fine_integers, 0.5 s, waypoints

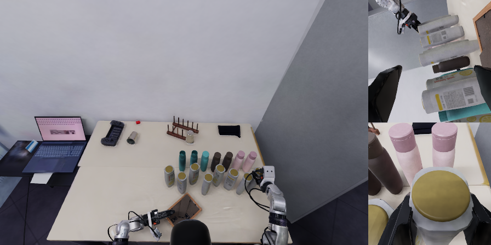R 385 -372 175, 88 2 -47, 0 -100 -6, 36. L 219 75 124, 25 -97 -2, 27 9 -96, 76. Camera -43 44 1009, 69 -4 -72, -4 -100 2
38476,-37228,17463,-26533,475,-15911,3604,21855,7490,12431,363,20094,-18966,7567

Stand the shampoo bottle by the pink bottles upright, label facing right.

38545,-38833,18639,-26808,871,-16624,1463,21861,7478,12437,351,20147,-18924,7632
